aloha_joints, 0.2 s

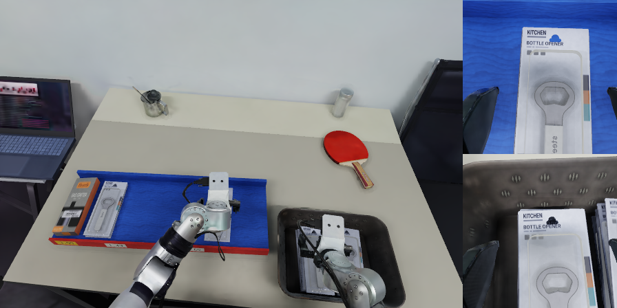R joints -21 -50 -14 -15 91 74 -44, 315 -250 99, 70 -3 -72, -4 -100 1, 79. L joints -65 5 -20 22 -86 54 83, 389 14 101, 64 4 -77, 6 -100 -1, 78. Camera 23 -37 774, 63 4 -78, 9 -100 3
[-1.142, 0.085, -0.354, 0.389, -1.501, 0.936, 1.447, 0.97, -0.373, -0.869, -0.245, -0.255, 1.587, 1.298, -0.774, 0.99]

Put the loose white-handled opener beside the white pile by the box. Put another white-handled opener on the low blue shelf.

[-1.142, 0.085, -0.354, 0.389, -1.501, 0.936, 1.447, 0.98, -0.372, -0.872, -0.247, -0.251, 1.586, 1.298, -0.779, 1.00]
